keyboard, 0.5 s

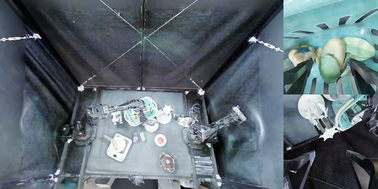R 276 943 297, -37 62 69, -87 -48 -3, 63. L 8 1173 392, -3 100 0, 98 3 22, 63. Camera 1232, 2 90 44, 100 -2 0

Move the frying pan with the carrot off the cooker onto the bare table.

R> d1 r1 L> a13 r74 s18 q2 x7
